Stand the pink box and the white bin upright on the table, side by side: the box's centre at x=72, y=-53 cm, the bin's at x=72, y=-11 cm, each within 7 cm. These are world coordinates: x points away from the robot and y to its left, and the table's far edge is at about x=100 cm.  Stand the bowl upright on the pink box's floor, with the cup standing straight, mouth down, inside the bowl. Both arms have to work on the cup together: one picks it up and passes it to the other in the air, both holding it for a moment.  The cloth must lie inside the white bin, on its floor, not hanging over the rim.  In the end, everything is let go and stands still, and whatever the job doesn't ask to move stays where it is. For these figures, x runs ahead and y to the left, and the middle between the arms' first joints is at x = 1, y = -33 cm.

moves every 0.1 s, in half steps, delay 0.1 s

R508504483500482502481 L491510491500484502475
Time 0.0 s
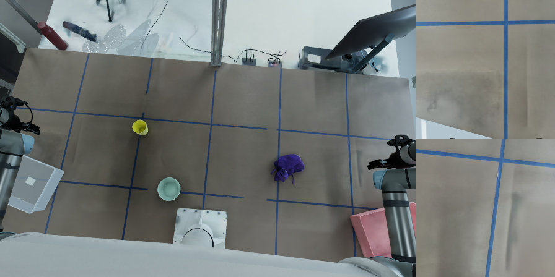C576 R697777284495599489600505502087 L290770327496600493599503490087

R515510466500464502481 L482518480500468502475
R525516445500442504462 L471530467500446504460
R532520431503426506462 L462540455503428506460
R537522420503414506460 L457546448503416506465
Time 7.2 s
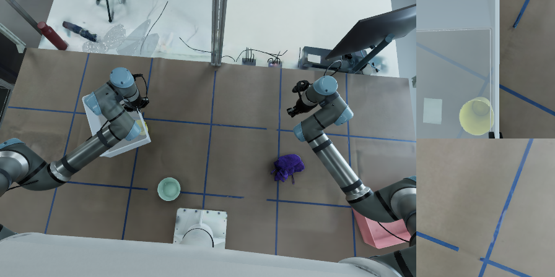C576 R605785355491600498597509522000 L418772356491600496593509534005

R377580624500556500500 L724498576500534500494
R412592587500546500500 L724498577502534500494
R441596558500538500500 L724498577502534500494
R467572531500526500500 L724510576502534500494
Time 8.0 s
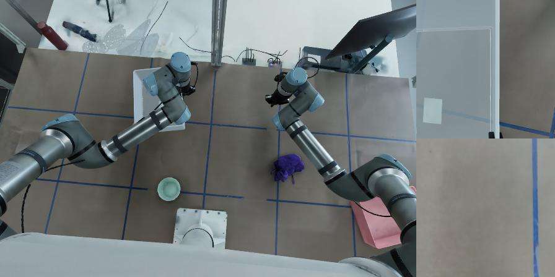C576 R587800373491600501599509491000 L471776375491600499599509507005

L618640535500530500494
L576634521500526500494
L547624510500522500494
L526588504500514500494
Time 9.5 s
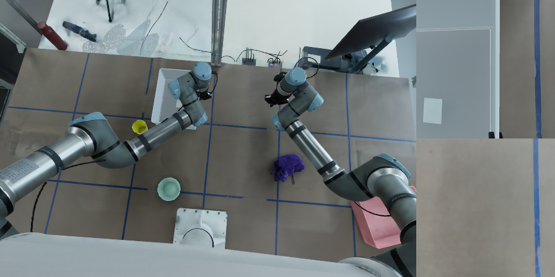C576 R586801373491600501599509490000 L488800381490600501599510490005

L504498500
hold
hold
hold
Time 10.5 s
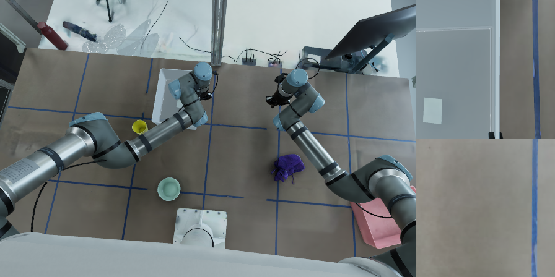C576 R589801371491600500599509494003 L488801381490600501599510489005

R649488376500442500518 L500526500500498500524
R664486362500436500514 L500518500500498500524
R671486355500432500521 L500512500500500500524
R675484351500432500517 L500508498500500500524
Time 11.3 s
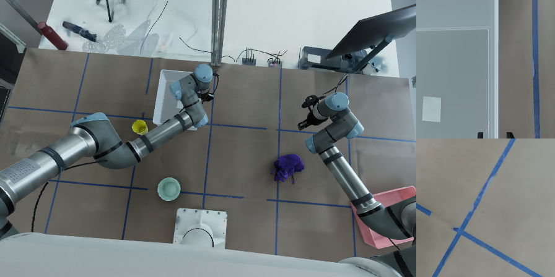C576 R627798339492600495589510544034 L490802380491600501599509489029

R675484349502430500500 L409404450500510500500
R675486349502430500500 L373420428500514502500
R675486349502430500500 L341450408500520502500
R675486349500430500500 L320474398500522502500
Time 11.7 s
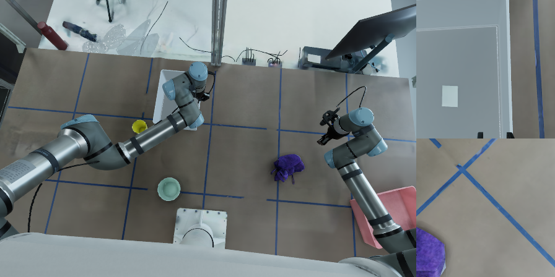C576 R649797320493600493573510568036 L482791375491600501599509486029

R675486349500428500500 L309492393500524502500
R675486349500428500500 L305502392500524502500
R675486349500428502500 L303508390502524504500
R675486349500430502500 L303512388502526504500
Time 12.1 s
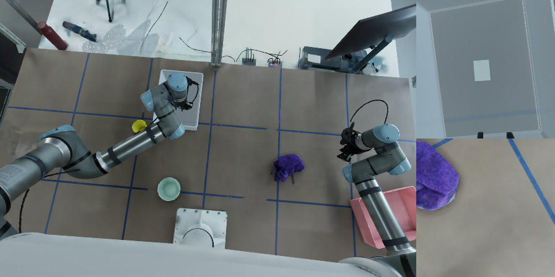C576 R670795302496600491549509586036 L460790363490599502597510476029

R675486349500430502500 L307514387500526504500
R675486347500430500500 L309516387500526504500
R673486349500430500500 L324514396500524502500
R673486349500430500500 L338514405500522502500
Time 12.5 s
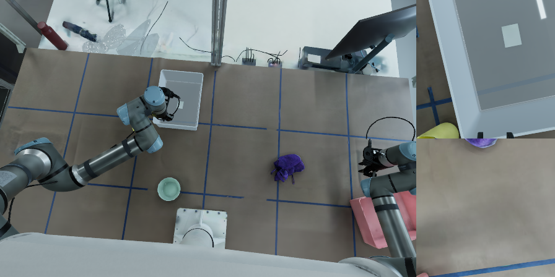C576 R692794284498600491522510597036 L437791350489599504593512466029

R660488359500436500500 L366510420500518502500
R650490367500440500500 L389508434500514502500
R626492388500450500500 L423506455500510502500
R606494406500458500500 L451504470
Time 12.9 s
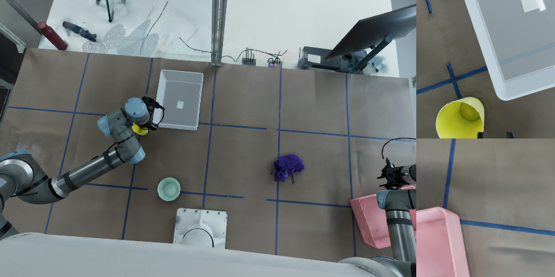C576 R712792267501600491495509599036 L420793340489599505590512458029

R572496435500470500500 L472502483
R546498460500482500500 L485502491
R526500477500490500500 L491500495
R513500489 L496500496
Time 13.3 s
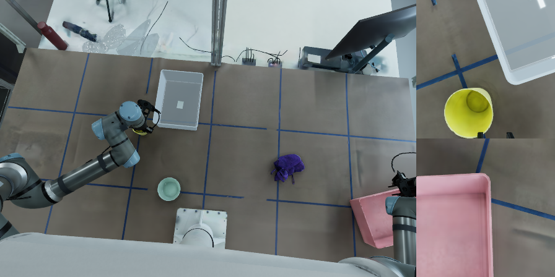C576 R722792258502600491480509598036 L416793338488599506589513456029

R505500493
R504500498
hold
hold
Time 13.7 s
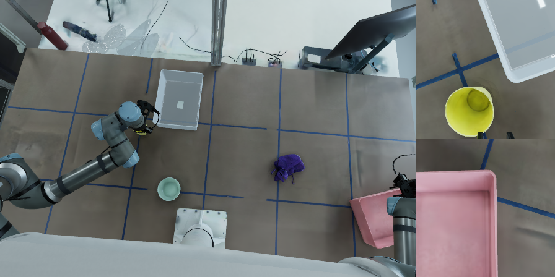C576 R723792257502600491479509597036 L416793337488599506589513456029

hold
R500522500
R500542500
R500562500500498500500
R500576496
R499576494
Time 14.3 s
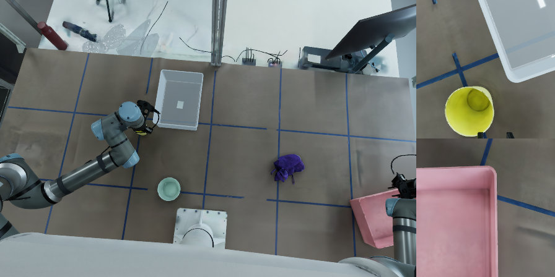C576 R723796257502600491479509597036 L415793337488599506589513456029

R499572494
R499560494
R498550496
R498532498500500500464
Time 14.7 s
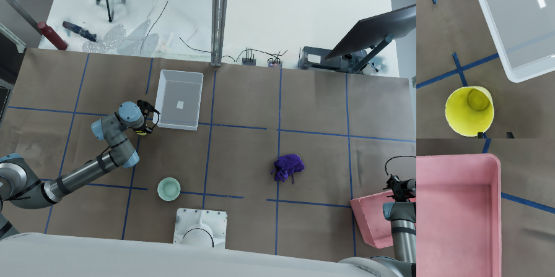C576 R724804257502600491479509597036 L415793337488599506589513456029

R498520498500500500464
R498508500500500500464
hold
R498500500500498500473
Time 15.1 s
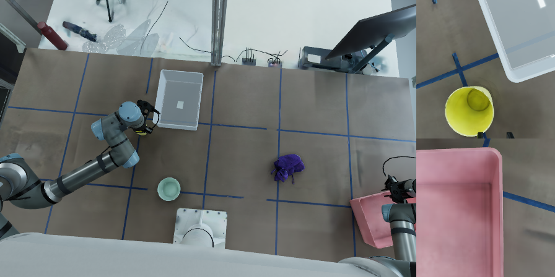C576 R723807256502600491479509597020 L416793337488599506589513456029

R498500500500498500487
R498500500500498500494
R498500500500500500494
R498478500500500500494
R498456500
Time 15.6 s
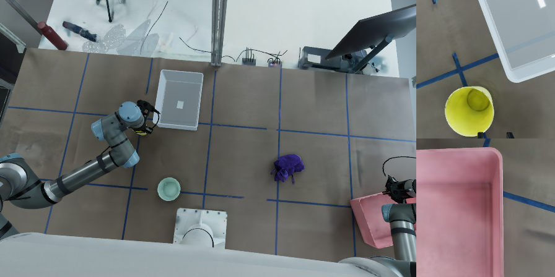C576 R723807256502600491478509597005 L416793337488599506589513456029

R493416507
R485382513500502500494
R454374540500518500494
R422374566500532500494
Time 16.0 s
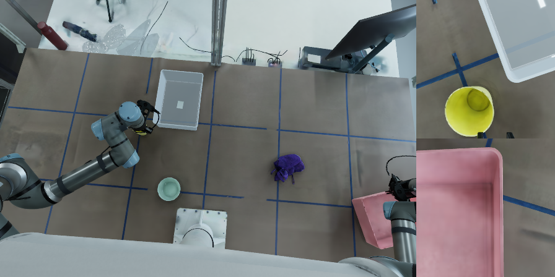C576 R723799257502600491479510597005 L416793337488599506589513456029

R386400595500546500494
R362424615500554500494
R345452629500560502494
R334472636500562502494
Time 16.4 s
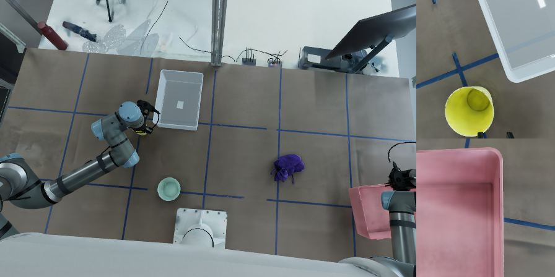C576 R711786267501600490495510599005 L416793337488599506589513456029

R330484640500562502494
R327492643500562500494
R325496643500562500494
R325498645500564500494
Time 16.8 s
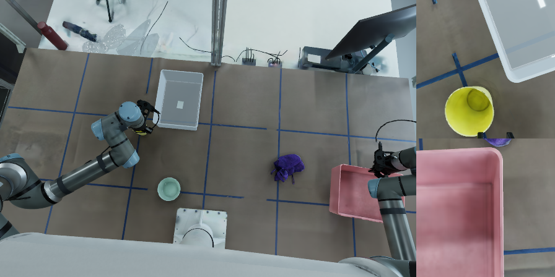C576 R692784284498600491521510597005 L416793337488599506589513456029

R325498645500564500494
R325500645500564500494
R327500643500564500494
R327500643500564502494
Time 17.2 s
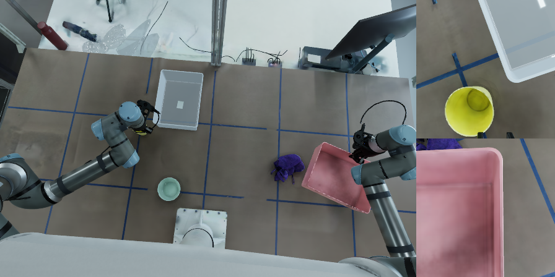C576 R671783302496600491546510588005 L416793337488599506589513456029

R327500643500564502494
R327500643500564502494
R327500643500564500494
R327500643500564500494
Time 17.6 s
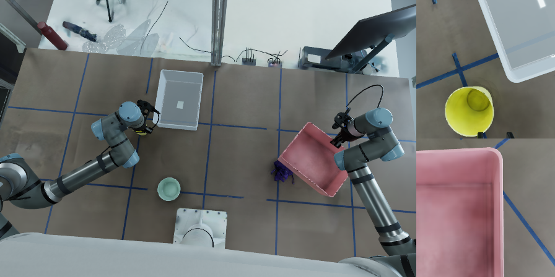C576 R651783319493600493568510573005 L416793337488599506589513456029

R327500643500564500494
R327500645500564500494
R325500645500564500494
R325500645500564500494
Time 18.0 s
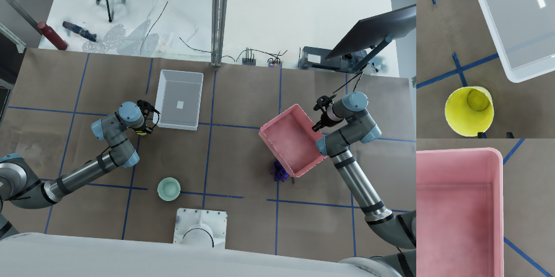C576 R630783336492600495585509553005 L416793337488599506589513456029

R325502643500562500494
R327506643500562500494
R328520641500562500494
R330534638500562500494
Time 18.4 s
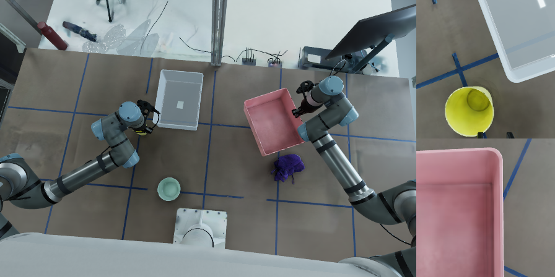C576 R610784354491600497595509528005 L416793337488599506589513456029

R353560620500560502494
R375584602500556502494
R410592571500546502494
R440594546500538500494
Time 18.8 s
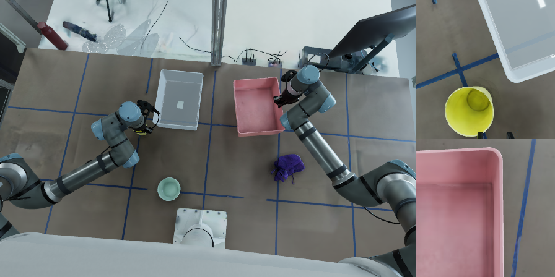C576 R592790369491600499599509504005 L416793337488599506589513456029

R464570525500526500494
R479546512500516500494
R488526505500508500494
R492512503
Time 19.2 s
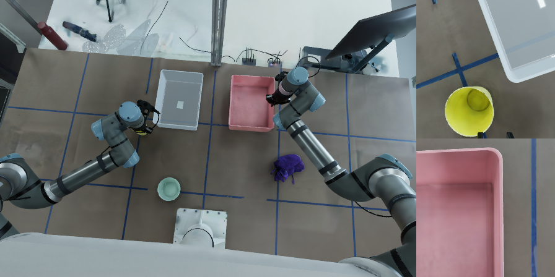C576 R587800373491600501599509491005 L416793337488599506589513456029

R494506501
R494502501
R494500501
R494500501
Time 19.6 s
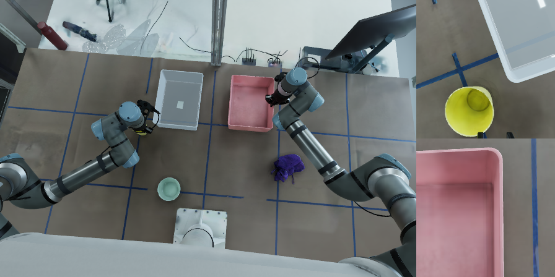C576 R587801373491600501599509490005 L416793337488599506589513456029

hold
hold
hold
hold
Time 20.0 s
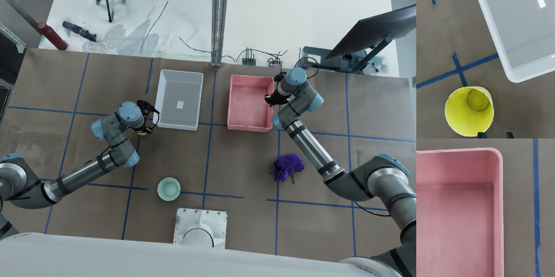C576 R586801373491600501599509490005 L416793337488599506589513456029

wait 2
R502512500
R502524500
R502532500
R502534500
R500526500500500500524
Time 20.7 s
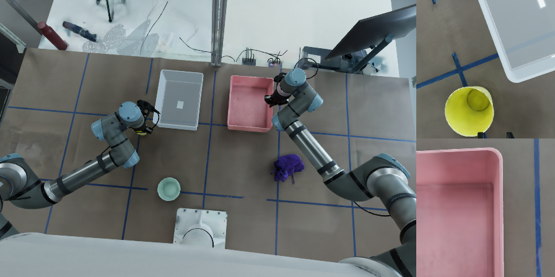C576 R586803373491600501599509490005 L416793337488599506589513456029

R500518500500500500524
R500510500500500500524
R500506500500500500524
R502476500500500500519
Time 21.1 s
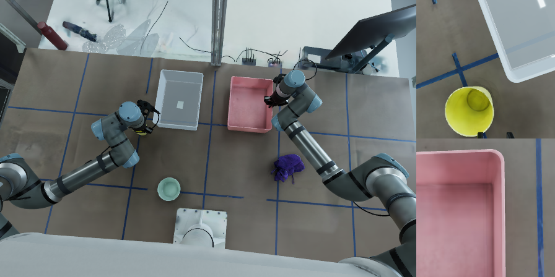C576 R586805373491600501599509490018 L416793337488599506589513456029

R506446499
R482412480500508500500
R462386463498514498500
R415398432496530496500
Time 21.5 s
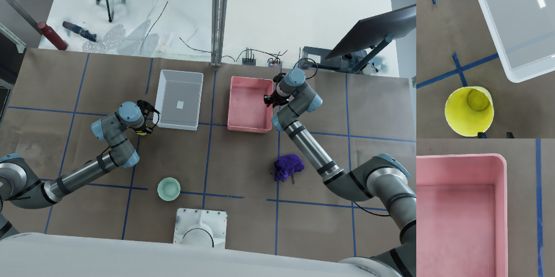C576 R585801373491600501599509490029 L416793337488599506589513456029

R377418407493542495500
R345450386491552493500
R324478374491558493500
R313494369489562491500
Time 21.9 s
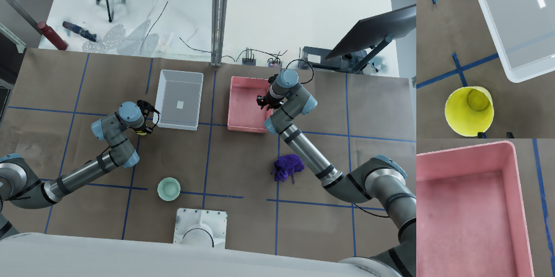C576 R572791363492600500596507474029 L416793337488599506589513456029

R307504365489562491500
R305508366489564491500
R302512364489564491500
R302512364491564491500
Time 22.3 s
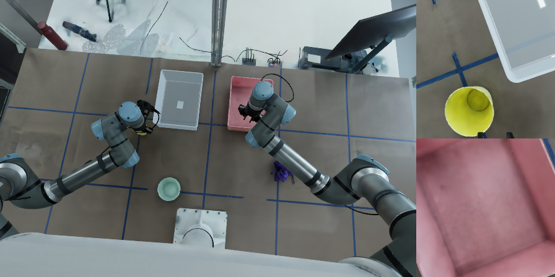C576 R549791348496600497587502450029 L416793337488599506589513456029

R302512364491564491500
R302512364491564491500
R302512364489564491500
R303512366489564491500
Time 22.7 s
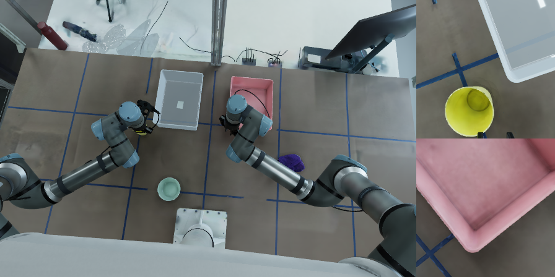C576 R524793331498600493570497429029 L416793337488599506589513456029

R303514366489564491500
R305516366489564491500
R305516366489564491500
R305514366489564491500
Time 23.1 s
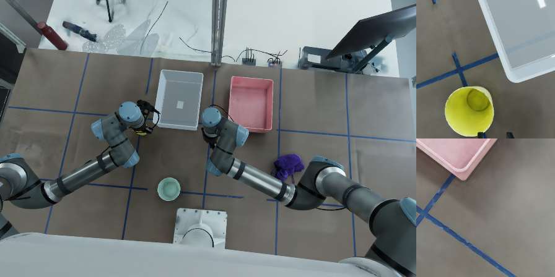C576 R500795315499599489548491413029 L416793337488599506589513456029

R305514366489564491500
R305514366489564491500
R305514366489564491500
R316514375491560491500
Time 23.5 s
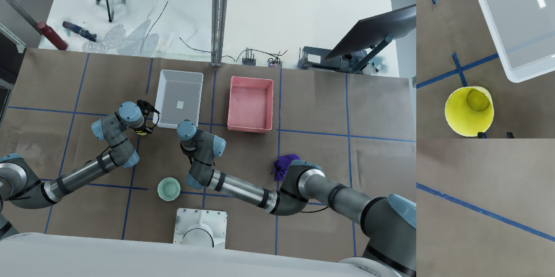C576 R476798299499599485523486404029 L416793337488599506589513456029

R328512383491556493500
R356510401493546493500
R380508419493538495500
R418504443496526496500
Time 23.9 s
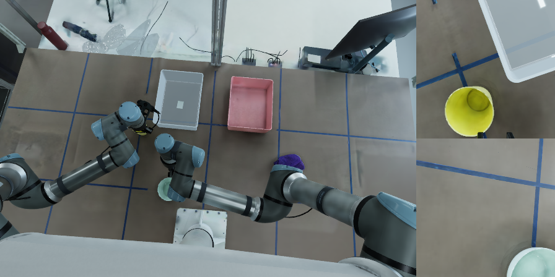C576 R455800285498598482500482402029 L416793337488599506589513456029

R450502464498516498500
R474498480498510498500
R489498491
R496498496
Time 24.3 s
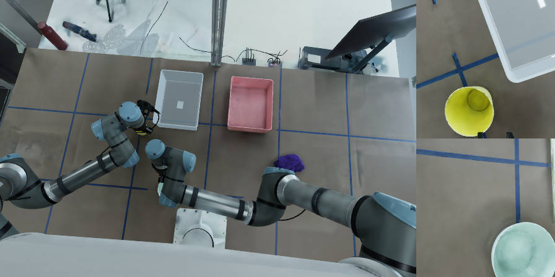C576 R447800280498598480491480402029 L416793337488599506589513456029

hold
hold
hold
hold
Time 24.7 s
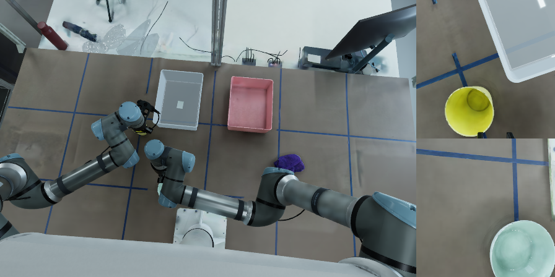C576 R447800279498598480490480403029 L416793337488599506589513456029

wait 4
R512522497 L505522514
R523546492 L511544527
R525574486 L509570531
R526594481 L509588531
R518596478 L504592522
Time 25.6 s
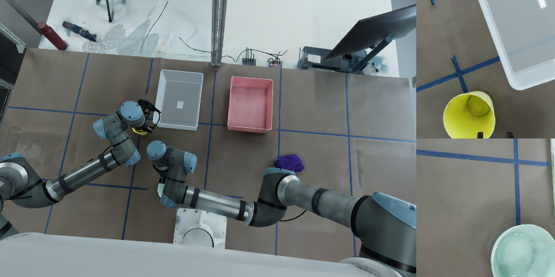C576 R448804279498598480490480403029 L416797340488599506589513457029

R512596479 L499590514
R508580481 L499576508
R505566486 L496562504
R503546490500500500470 L498542502500500498470
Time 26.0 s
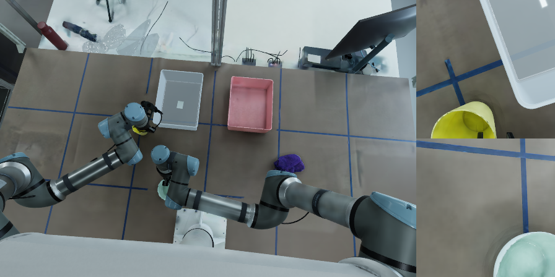C576 R450814276498598480490480403029 L416808342488599506589513457029

R503530492500500500470 L500526500500500498470
R504518496500500500470 L502512500500500500470
R504510496 L502506498
R504506498500500498479 L500504498500500500486
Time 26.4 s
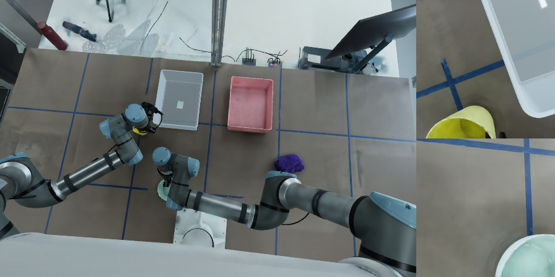C576 R450818276498598480490480403014 L416811343489599506589513457009

R502506498500500498493 L500502498500500500495
R502506498 L500502498500500500495
R502506498 L500502498500500500495
R502504498
R502504498
R502504496
R502504496
R502482496 L500484498
R502458498 L500466498
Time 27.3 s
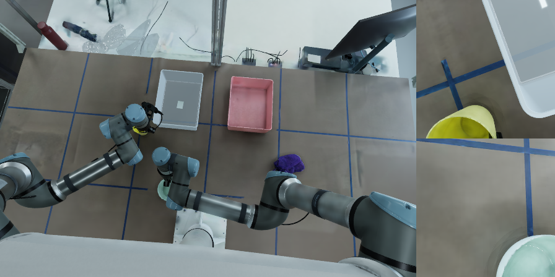C576 R450818276498598480490480403004 L416811343489599506589513457005

R504412498 L502428498
R504372502500498500496 L500396500
R524342524500492500496 L500364500
R542320546500488500496 L500340498
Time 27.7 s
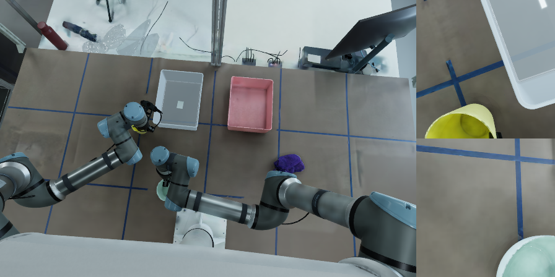C576 R450809275499598480490480403004 L416804342489599506589513457004

R578338581500482500496 L502338498
R607362611500480500496 L502342498
R631402636500480502496 L502364498
R647438653500478500496 L502386500
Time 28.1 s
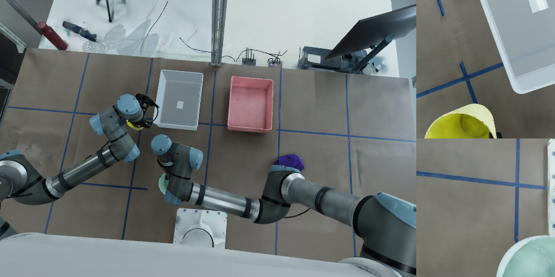C576 R458790284500598480497480402004 L416785342489599506589513457004

R658466662500478500496 L502422500
R662484668500478500496 L502450500
R664492669500478500496 L502472500
R666498669500478500496 L502486500
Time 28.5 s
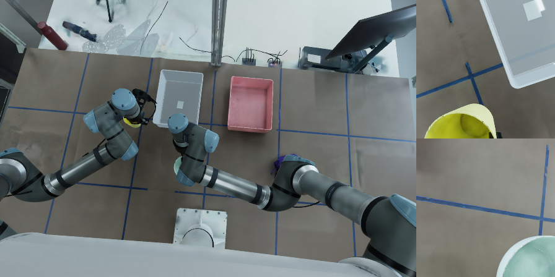C576 R476784303501598480506480402004 L415775342489599506589513457004

R669500671500480500496 L502494500
R671502671500480500496
R669502673500480500496
R669502673500478500496 L500504500
